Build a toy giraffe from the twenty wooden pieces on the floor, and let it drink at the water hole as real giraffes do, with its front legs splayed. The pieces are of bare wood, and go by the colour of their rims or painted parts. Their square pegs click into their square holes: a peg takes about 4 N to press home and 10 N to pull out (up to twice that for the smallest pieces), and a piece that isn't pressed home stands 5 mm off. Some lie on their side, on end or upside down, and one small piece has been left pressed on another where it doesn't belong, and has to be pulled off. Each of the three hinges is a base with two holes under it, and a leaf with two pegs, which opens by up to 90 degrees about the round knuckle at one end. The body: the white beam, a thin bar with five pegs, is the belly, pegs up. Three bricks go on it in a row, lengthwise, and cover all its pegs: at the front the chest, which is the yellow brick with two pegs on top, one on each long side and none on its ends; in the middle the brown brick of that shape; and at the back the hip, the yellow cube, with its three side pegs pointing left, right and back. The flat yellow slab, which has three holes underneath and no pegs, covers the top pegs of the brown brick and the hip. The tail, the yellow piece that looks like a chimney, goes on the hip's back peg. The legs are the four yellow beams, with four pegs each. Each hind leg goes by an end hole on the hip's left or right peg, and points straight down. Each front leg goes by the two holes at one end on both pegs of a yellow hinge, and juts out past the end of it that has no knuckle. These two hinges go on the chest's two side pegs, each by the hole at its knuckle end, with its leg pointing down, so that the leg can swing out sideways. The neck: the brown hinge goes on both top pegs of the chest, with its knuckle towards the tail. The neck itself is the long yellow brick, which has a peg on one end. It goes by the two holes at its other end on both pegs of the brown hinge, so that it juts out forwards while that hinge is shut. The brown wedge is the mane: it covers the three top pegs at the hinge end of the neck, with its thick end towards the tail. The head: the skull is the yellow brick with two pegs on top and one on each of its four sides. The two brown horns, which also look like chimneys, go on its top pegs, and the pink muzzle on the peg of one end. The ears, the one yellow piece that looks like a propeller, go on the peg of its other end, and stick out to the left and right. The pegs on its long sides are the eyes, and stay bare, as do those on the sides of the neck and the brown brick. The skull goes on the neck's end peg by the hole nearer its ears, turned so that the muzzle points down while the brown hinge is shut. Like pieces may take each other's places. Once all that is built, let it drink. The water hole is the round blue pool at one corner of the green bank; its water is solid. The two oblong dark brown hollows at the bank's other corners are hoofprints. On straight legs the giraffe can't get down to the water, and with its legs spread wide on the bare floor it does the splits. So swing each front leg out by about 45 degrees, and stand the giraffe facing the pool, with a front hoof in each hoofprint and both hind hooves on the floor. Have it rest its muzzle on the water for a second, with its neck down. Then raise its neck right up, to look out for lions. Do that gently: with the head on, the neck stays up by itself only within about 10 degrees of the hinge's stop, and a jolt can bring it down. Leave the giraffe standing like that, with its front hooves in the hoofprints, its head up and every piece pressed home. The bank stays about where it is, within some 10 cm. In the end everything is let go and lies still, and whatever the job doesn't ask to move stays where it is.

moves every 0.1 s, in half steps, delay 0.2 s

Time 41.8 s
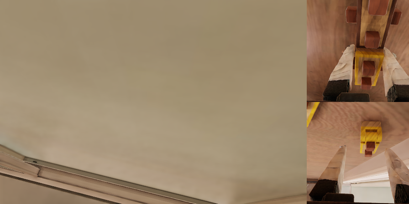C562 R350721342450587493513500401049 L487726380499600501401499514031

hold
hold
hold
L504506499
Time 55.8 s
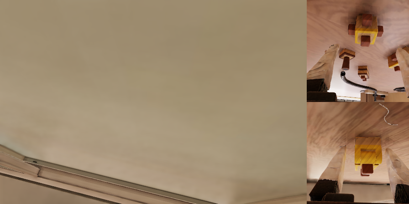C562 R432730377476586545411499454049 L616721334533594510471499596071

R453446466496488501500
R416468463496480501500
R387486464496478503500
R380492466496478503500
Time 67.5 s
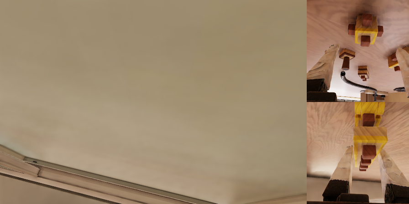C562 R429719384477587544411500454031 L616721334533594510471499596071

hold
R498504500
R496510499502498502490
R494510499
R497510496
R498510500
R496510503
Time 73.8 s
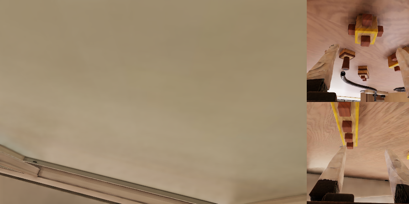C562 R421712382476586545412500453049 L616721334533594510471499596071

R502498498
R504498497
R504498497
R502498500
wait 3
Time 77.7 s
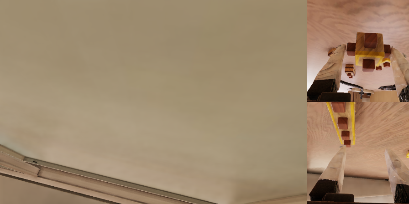C562 R420712382476586544411499454049 L604717338531594514458500591053

L383472508495478507490
L379484509497478507490
L380492512499478506490
L378496511499476504490
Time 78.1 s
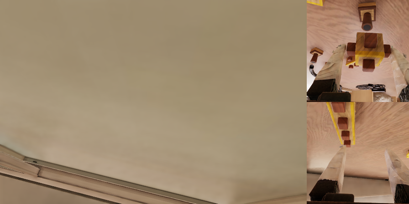C562 R420712382476586544411499454049 L582710341527595518442501581053

L379498517501476504490
L379498517501478506490
L381498516501478504490
L382498520501478504490
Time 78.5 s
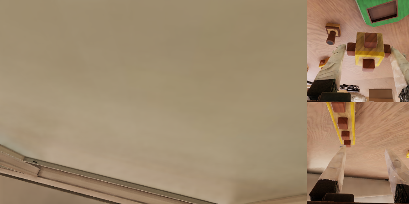C562 R420712382476586544411499454049 L559710344522595522427501568053

L381500518501476504490
L384500520502476502490
L384502520502478502490
L382502522504478501490
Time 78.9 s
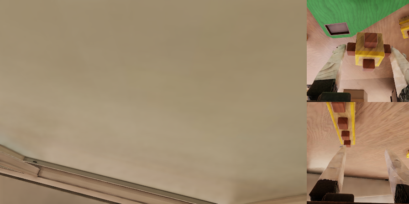C562 R420712382476586544411499454049 L536709347516595525415500553053

L384504524504476501490
L384512524504478501490
L387520525504478499490
L389530525504478499490
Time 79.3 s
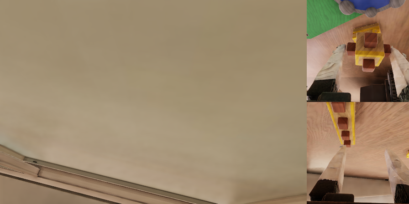C562 R420712382476586544411499454049 L512709350510595529406499535053

L391536527504478499490
L410542529506482499490
L427544534506486499490
L464544527504492497490
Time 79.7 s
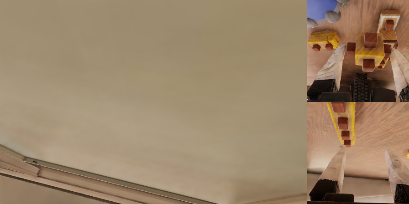C562 R420712382476586544411499454049 L490714352505595532402499518053

L492540522
L507524515
L507510505
L504504499
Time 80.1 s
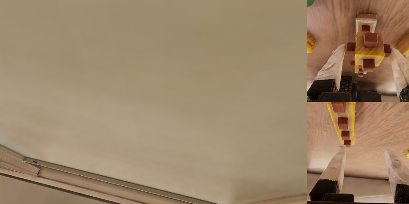C562 R420712382476586544411499454049 L483720357504594534401499513053

hold
hold
hold
hold
hold
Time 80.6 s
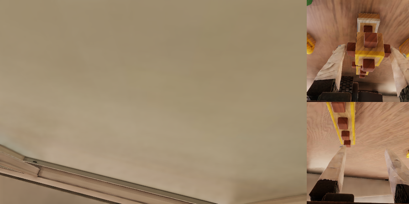C562 R420712382476586544411499454049 L483721357504594534401500514053

hold
hold
L500502502
L501506506
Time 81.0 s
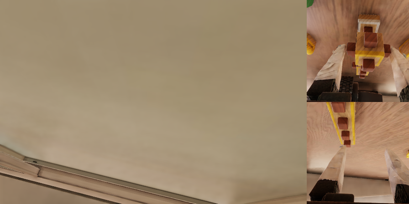C562 R420712382476586544411499454049 L483721357504594534401499514053

L503508507
L503508507
L503508506
L501508504
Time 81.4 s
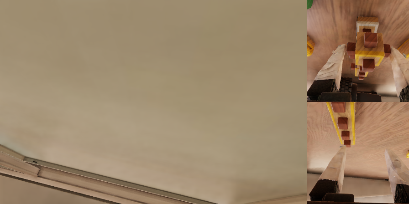C562 R420712382476586544411499454049 L483722357503594534401499513053

L501506504
L501504504
L503502504
L503502504
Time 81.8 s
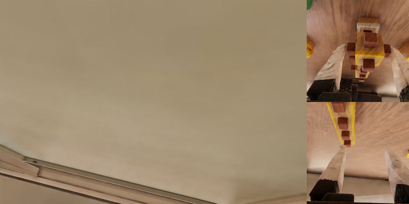C562 R420712382476586544411499454049 L483723357503594534401499513053

L503502504
L501500504
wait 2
L501496504
L501490506
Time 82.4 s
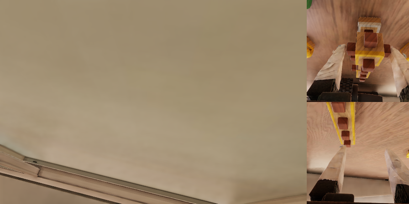C562 R420712382476586544411499454049 L483723357504594534401499513053

L501494504
L500500500
L498502498
L498502498
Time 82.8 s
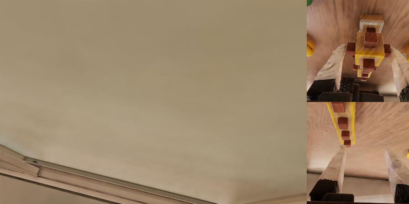C562 R420712382476586544411499454049 L484723358505594535401500514053

L498502498
L500502498
hold
hold
hold
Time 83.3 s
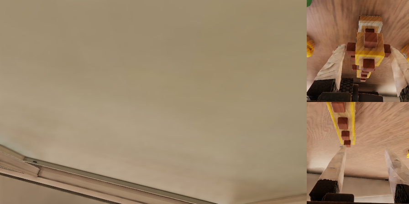C562 R420712382476586544411499454049 L484723358504594534401499513053

hold
L498500500
L496500501
L496502501
hold
L500502500
L502502500
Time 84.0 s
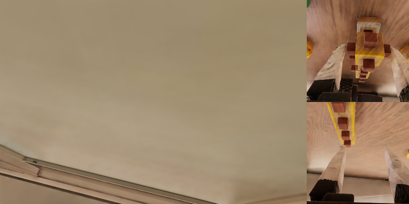C562 R420712382476586544411499454049 L483724358504594534401499513053

L502502500
L500504500
hold
L500504502
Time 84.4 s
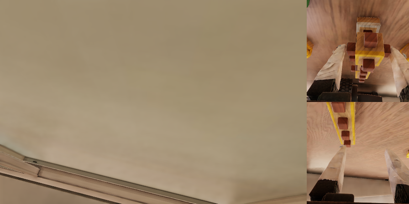C562 R420712382476586544411499454049 L483724358504594534401499513053

hold
hold
L500506500
L500508498
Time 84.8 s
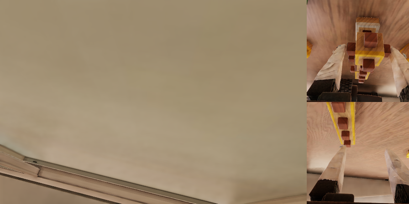C562 R420712382476586544411499454049 L483724358504594534401499513053

L500508500
L500508500
L502508500
L502508500
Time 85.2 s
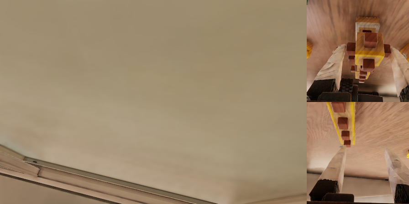C562 R420712382476586544411499454049 L483724358504594535401499514053

L500508500
L500506498
L502506500
L502508500
L500506498
L500506498
L500506500
L500506498
L502506500
L498492498
L495478495
L495472493
L497472493
L495478493
L497486496
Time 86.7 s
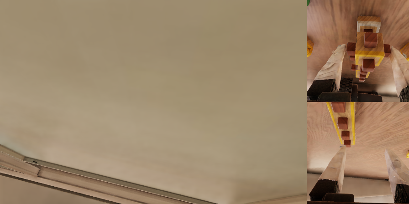C562 R420712382476586544411499454049 L483723358504594535401500513053

L502490500
L502492502
L500492500
L500492500
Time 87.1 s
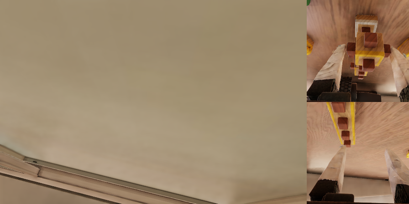C562 R420712382476586544411499454049 L483722357504594534401499513053

L500492500
L500496500
hold
hold
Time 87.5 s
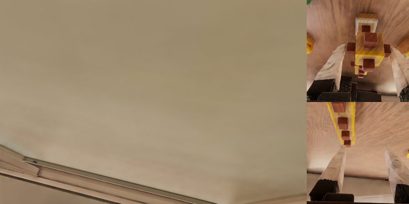C562 R420712382476586544411499454049 L483721357504594534401499513053

hold
L504504501
L507508503
L509512502502500500490
L507512503504500501490
L504510501
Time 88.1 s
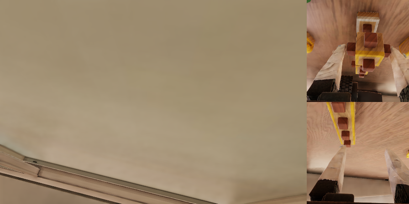C562 R420712382476586544411499454049 L483721358504594535401500513053

L502510500
L500508500
L500508502
L498508500
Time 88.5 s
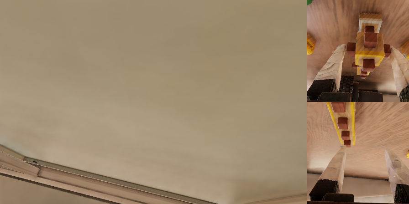C562 R420712382476586544411499454049 L484722358504593536401499513053

L498506498
L498506500
L500504500
L500504500
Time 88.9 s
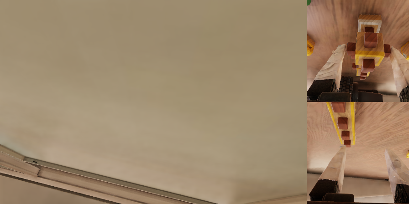C562 R420712382476586544411499454049 L484723358504593536401499513053

hold
hold
hold
hold
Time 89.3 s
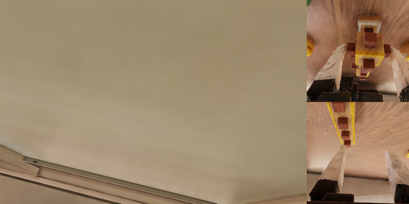C562 R420712382476586544411499454049 L484723358504593536401499513053

hold
L500500500
L500502502
hold
L500504502
hold
L500504500
hold
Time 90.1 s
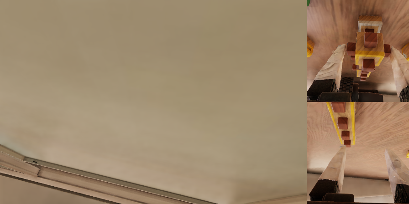C562 R420712382476586544411499454049 L484724358504593536401499514053

L500504498
L498504500
L498504500
hold
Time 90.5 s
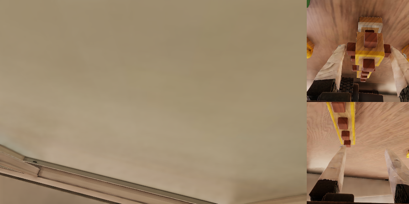C562 R420712382476586544411499454049 L484724358504593536401499513053

L500504500
L500506500
L500508500
L500506500
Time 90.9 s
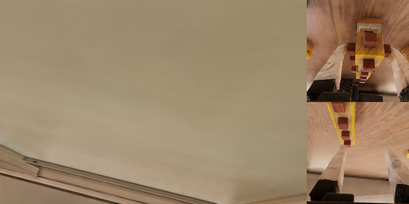C562 R420712382476586544411499454049 L484725358504593536401499513053

hold
hold
hold
L502506500
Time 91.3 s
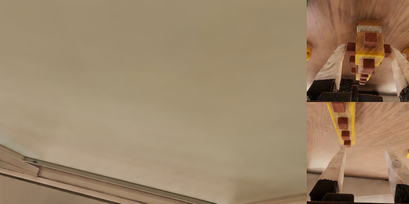C562 R420712382476586544411499454049 L484726358504593536401499513053

L504510499
L508514499498500498490
L506514499
L508516499
L510518498499498496490
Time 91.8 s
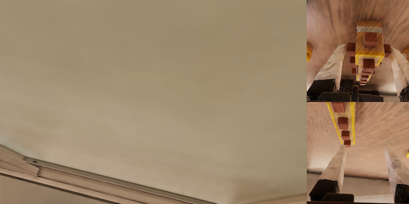C562 R420712382476586544411499454049 L484726358503593536401498514053

L510520498
L510518498
L510516498
L512518500
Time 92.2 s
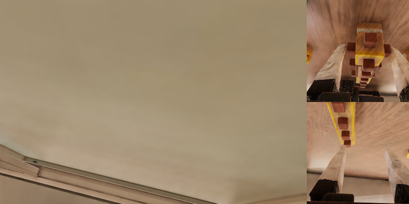C562 R420712382476586544411499454049 L484727358504593537401498514054

L512516500
L510516498
L507516497
L509516496
L510518498
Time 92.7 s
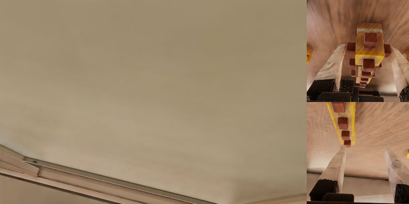C562 R420712382476586544411499454049 L484727358504593537401498514054

L510516498
L510516498
L510516498
L510516498
L510516498
L506508499500498498519
L500500500500500500519
R500500500500500500540 L497482496500500500515
R500500500500500500540 L491460494
R500500500500500500537 L495440485
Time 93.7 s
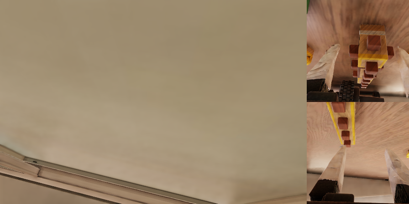C562 R420712382476586544411499454056 L484728358504593537401499514070

R500500500500500500519 L500428478
R517502495496492491507 L529436458
R533506492493484483500 L552446443
R558508485487474472500 L571452432
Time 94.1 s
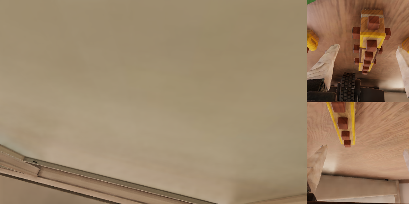C562 R420712382477587544412500453100 L485718357505593537401499515071

R573510478483466465500 L578454428496496499500
R582510480481462463500 L578452428494496499500
R580510481477462466500 L577450433
R580510483476460468500 L561458444
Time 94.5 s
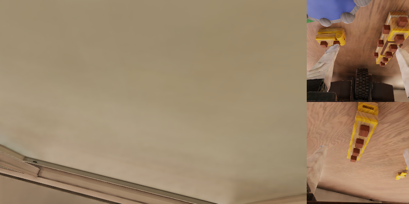C562 R432714377488595529424510435100 L499711347506593537401500515071

R581510485476460470500 L546466453
R581510485474460472500 L521480472
R579512485472460473500 L508490488
R567520489476468480500 L500496498
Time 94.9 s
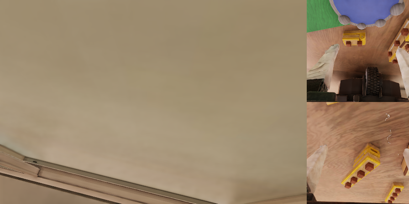C562 R448716370503600509449509415100 L510704338505594535401500514071

R554526494481474485500
R531532500491486494500
R508532500
R500520502
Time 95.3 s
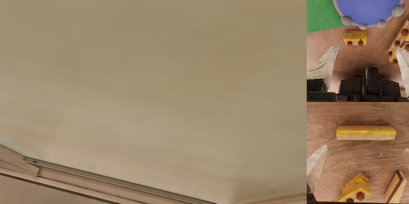C562 R460719367516599495469500405100 L510704337505594535401500514071

R498510500
R498504502
R498504500
R498504500
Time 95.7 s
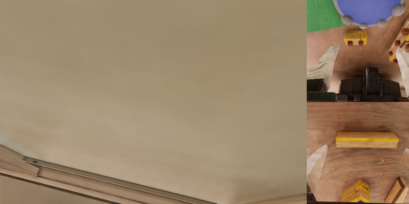C562 R461722367516598494470500405100 L510704338505594535401500514071

R498504500
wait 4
R498514498
R496524499500498498500
R496520499
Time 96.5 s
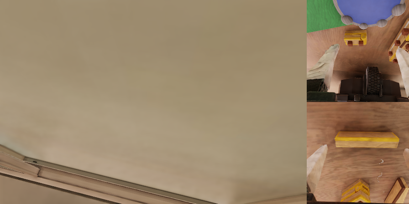C562 R461722367517598494470500405100 L510704338505594535401500514071

R498518500
R502516500
R500516500
R500516502
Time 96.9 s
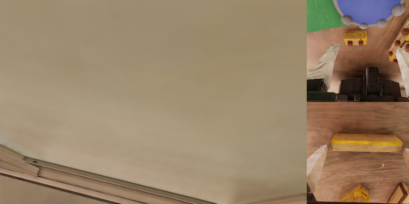C562 R460726367517598494471500404100 L510704338505594535401500514071

R502516502
R502516500
R502512500
R500506500500500502460
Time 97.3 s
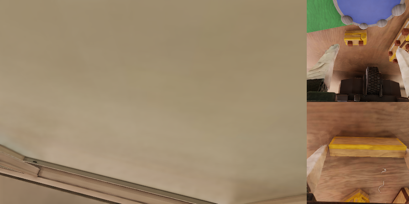C562 R461729367517598494471500404100 L510704338505594535401500514071

R500502500500500500460
R500500500500500500460
R500500500500500500460
R500500500500500500460
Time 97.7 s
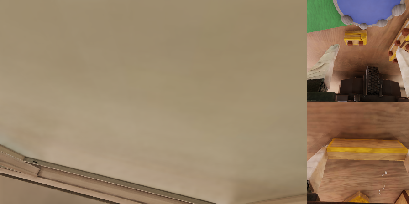C562 R461730367517598495471500404095 L510704338505594535401500514071

hold
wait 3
R502482498 L500500500500500500478
R504464497 L500500500500500500478
R513442493498498490490 L500500500500500500488
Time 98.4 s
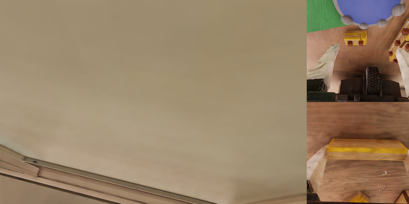C562 R461730367517598495471500404095 L510704338505594535401500514066

R526428485496498476490
R536436477495496460490 L485488509498496511500
R543448469494496448490 L473476517495492519500
R548454464494496444490 L457460529494488534500
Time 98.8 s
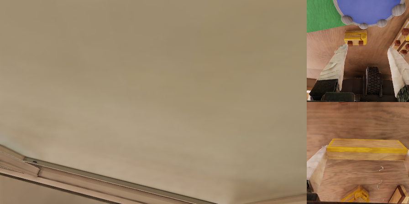C562 R464721367528596495473503404095 L510704338504594535401499513049

R546456463492496445490 L443450533494484542500
R551464466491494443490 L453464533495488536500
R551474466491494443490 L465484531497492525500
R551488466491496443490 L483506519498494511500
